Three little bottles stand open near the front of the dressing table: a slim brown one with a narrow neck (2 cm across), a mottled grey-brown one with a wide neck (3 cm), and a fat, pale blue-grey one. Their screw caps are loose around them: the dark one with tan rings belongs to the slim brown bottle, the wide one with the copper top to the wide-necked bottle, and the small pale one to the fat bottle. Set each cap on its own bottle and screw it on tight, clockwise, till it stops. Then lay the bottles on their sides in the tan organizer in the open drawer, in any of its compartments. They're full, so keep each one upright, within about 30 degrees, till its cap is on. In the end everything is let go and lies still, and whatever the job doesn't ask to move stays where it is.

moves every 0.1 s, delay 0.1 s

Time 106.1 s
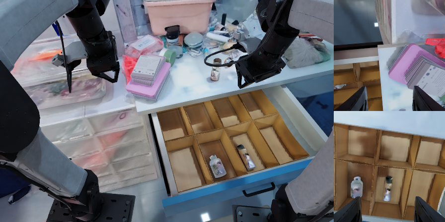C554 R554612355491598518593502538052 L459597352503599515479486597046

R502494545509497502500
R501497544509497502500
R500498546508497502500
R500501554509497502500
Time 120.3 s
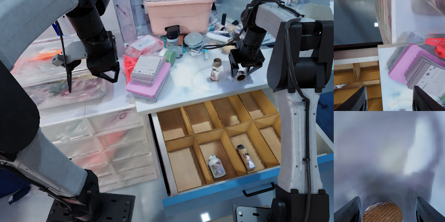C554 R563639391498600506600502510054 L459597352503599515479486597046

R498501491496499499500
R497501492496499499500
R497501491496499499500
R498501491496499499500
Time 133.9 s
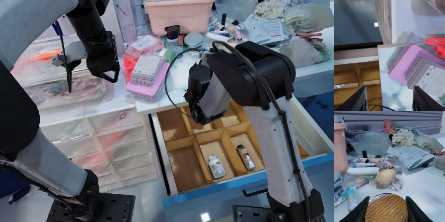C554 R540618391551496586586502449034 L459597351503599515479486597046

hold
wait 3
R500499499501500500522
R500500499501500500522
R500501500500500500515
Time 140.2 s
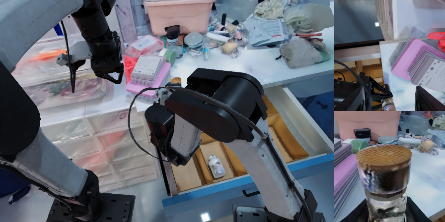C554 R502627362525505597597495475033 L464597351504599514485486598050

R482485477503499505490 L526507499496508502500
R482486478503499505490 L528506499496509502500
R480487477502499505490 L531506499496510502500
R480487479502499504490 L528506498497509502500
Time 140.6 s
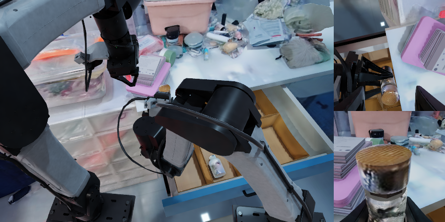C554 R493626354519504598598496481033 L474599349504599511497489599050

R489486489502501504490 L523506497497507502500
R499486497502503505490 L519505498497506502500
R505487501502504504490 L518505499497505502500
R506487502502504504490 L516505499497504502500
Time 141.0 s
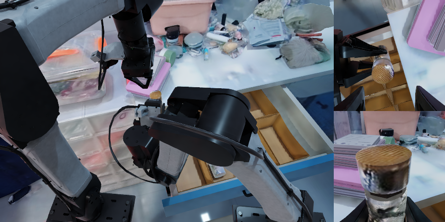C554 R488626349515504599599496485033 L482600348504600509507491599050

R506486503502504504490 L513505499497503502500
R505486503502504504490 L510504499498503501500
R505486502502504504490 L509504499498503501500
R505486502502504504490 L509504499498503501500
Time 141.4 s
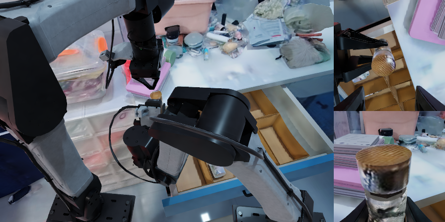C554 R488626349516504599599496484033 L486601348504600507511492599050

R505486503502504505490 L511504499497503501500
R505486503502503505490 L509504500497503501500
R504486503502503505490 L506503500498502501500
R504485503503503505490 L503503499
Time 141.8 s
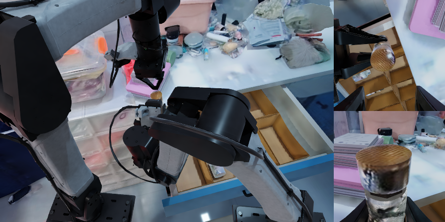C554 R488627349516504599599496484033 L488601348504600506513493599050

R504485503503503504490 L503502499
R504485503502503504490 L502503499
R504486502502503504490 L502503499
R504486503502503504490 L502503499
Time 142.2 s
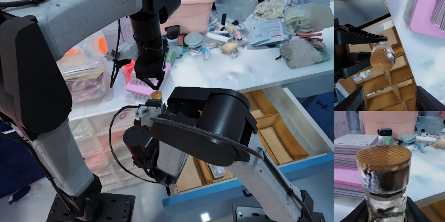C554 R488627349516504599599496484033 L489601348504600506514493599050

R504486503502503504490 L502503499
R504486503502503504490 L502503499
R504486503502503504490 L501502499
R504486502502503504490
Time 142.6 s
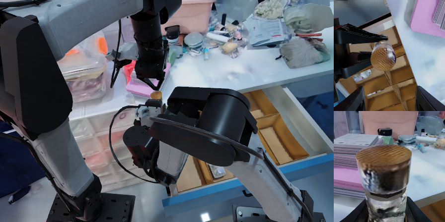C554 R488627349516504599599496484033 L489602348503600506514494599050

R504486503502503504490
R503487502502503504490
R503488502502503504490
R503489502502502504490
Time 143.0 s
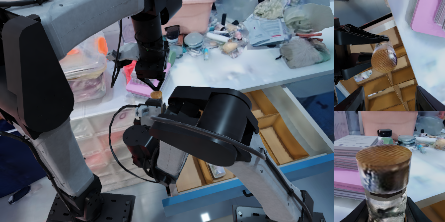C554 R488626349517504598599496483033 L489602348503600505514494599050

R503489502502502504490
R502489502502502504490
R502489502502502504490
R502489502502502504490
R502489502502502504490
R502489502502502504490
R502489502502502503490
R502492502502502503490
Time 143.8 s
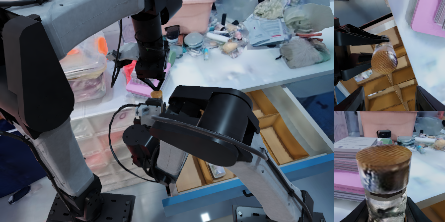C554 R488625349517504598598498483033 L489602347503600505514495599050

R502495502
R502498501
R502499501
R502499501
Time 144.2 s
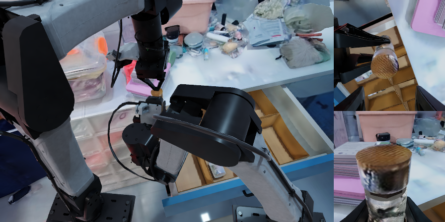C554 R488623349518503598598500482033 L489602347503600505514495599050

R502500501
L499509499499500501500
L498515499498499501500
L498521498498499502500
L497522498497499502500
L498520499
L499513501
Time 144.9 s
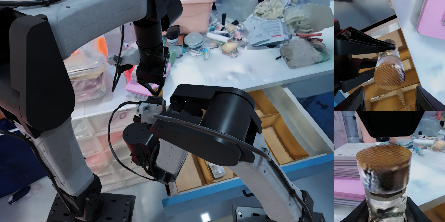C554 R489623349519502598598501481033 L489606347501600502514498599050

L499512501
L499512501
L499514500
L499514500
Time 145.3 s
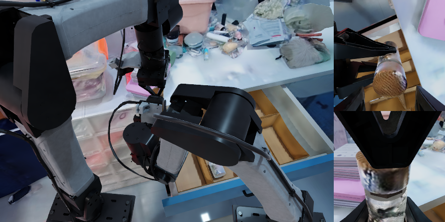C554 R489623349519502598598501481033 L489609347501600502514498599050

L500513500
L499510500
L499508500
L499506500
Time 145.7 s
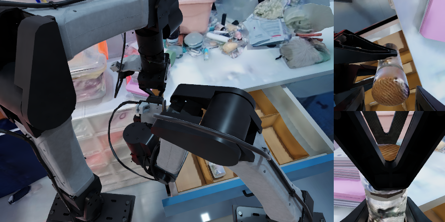C554 R489623349519502598598501481033 L489611347501600502514498599050

L499506499
L498506499
L498506499
L498504499
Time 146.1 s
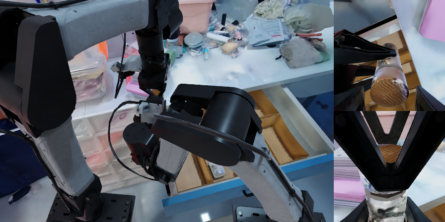C554 R489623349519502598598501481033 L489611347502600502514497599050

L499504499
L499503499
L499503499
L499503499
L499503499
L499503499
L499503499
L499502500
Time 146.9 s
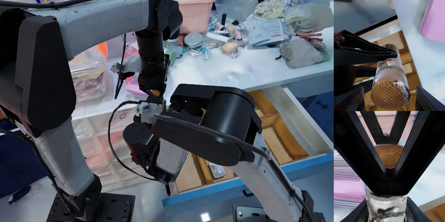C554 R489623349519502598598501481033 L489612347501600502514498599050

hold
hold
hold
L499500500500500500472
L499501500500500500472
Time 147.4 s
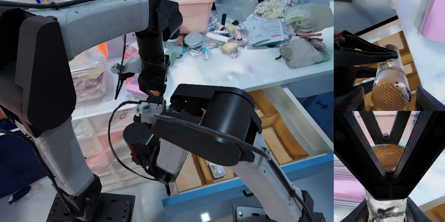C554 R489623349519502598598501481033 L489612347501600502514498599044

L499500500500500500485
L499500499500500500490
L500500499500500500490
L500500499500500500490
R499498500 L500501501500501500490
R499495500501500502490 L500503504500502500490
R499493500501500503490 L501504507500503500490
R499492500502500504490 L502505509500504500490
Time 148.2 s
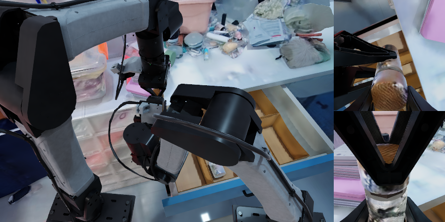C554 R489623349519503598598500481033 L489612347501600502514498599033

R499491500502500504490 L501504508500510500490
R498489500503500506490 L501502508501516500490
R497488500503499506490 L499501507502531501490
R496488500503499506490 L499501507502544501490
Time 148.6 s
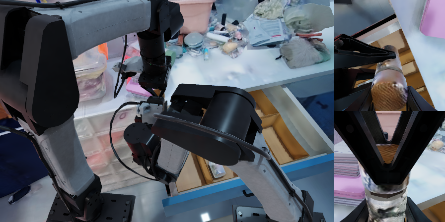C554 R490624349519503598598498481033 L489613347502600501523499597033

R496488500503499506490 L499501507502554502490
R496488500503499506490 L499501507502559502490
R496488500503499506490 L499501507502562502490
R496488500503499506490 L499501507503563501490
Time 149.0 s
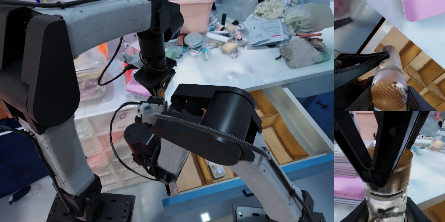C554 R490624349519503598598498481033 L489613347502600501565499576033

R496489500503499506490 L499501507503564501490
R497489500503499506490 L499501508503564501490
R497489500502500506490 L499501508503564501490
R497490501502500505490 L499501508503564501490
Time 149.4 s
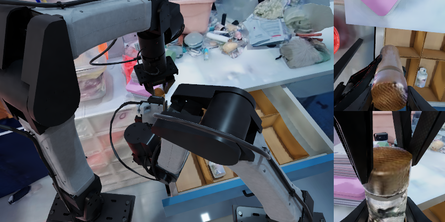C554 R490623350519503598598499481033 L489613347501600500597499526033

R498491500502500504490 L499501508503564501490
R498491501501500503490 L499499508503564501490
R498492501501500504490 L500498508504564500490
R498492501501500504490 L500498508503564500490
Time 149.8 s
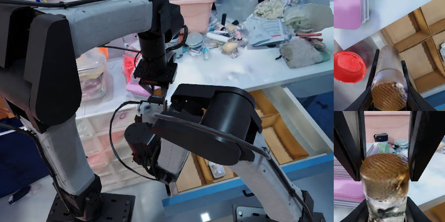C554 R490623350519502598598500481033 L489614347501600500594499467033

R497492500501500504490 L500498508503547500490
R498492500501500504490 L500498507503530499490
R498491500502500504490 L501497507503516499490
R498491501502500505490 L501497507503509499490
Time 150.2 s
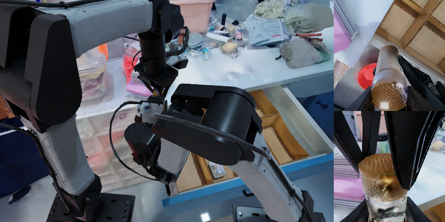C554 R490623350519503598598499481033 L488614348500600500573500431033

R498491500502500505490 L501497507503505499490
R498491500502500505490 L501497507503504499490
R498491500502500505490 L501497507503503499490
R498491500502500505490 L501497507503503499490
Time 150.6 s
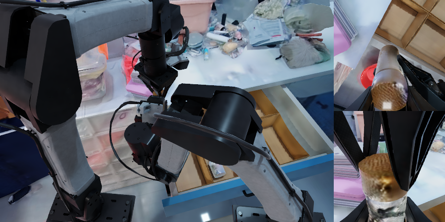C554 R490623350519503598598499481033 L488614348500600500570500429033

R498491500502500505490 L501497507502503499490
R498491501502500505490 L501497507502503499490
R498491501502500505490 L501497507503502499490
R498492500502500505490 L501497507503502499490
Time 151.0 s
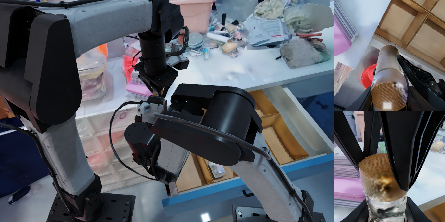C554 R490623350519502598598499481033 L488614348500600500570500428033

R498492500502500505490 L501497507502502499490
R498492500502500505490 L501497507502502499490
R498492501502500504490 L501497507503502499490
R498492500502500504490 L501497507503502499490
R498492500501500504490 L501498507502502498490
R498492500502500504490 L501498507502502498490
R499492500501500504490 L501498507503502499490
R499492500501500504490 L500498507503501499490
R499492500501500504490 L501498507503501499490
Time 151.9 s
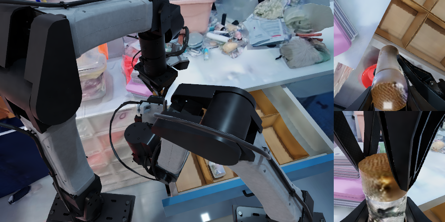C554 R489623350519503598598500481033 L488614348500600500569500428033

R499492500502500504490 L501498507502501499490
R499492500502500504490 L501498507502501499490
R499492500502500504490 L501498507502501498490
R499492500502500504490 L501498507502501499490
R499492500502500504490 L501498507503501499490
R499494500501500503490 L500499505502501499490
R499496500501500502490 L500500503501501500490
R500496500 L500500502501509500490
R500496500 L500500503501517500490
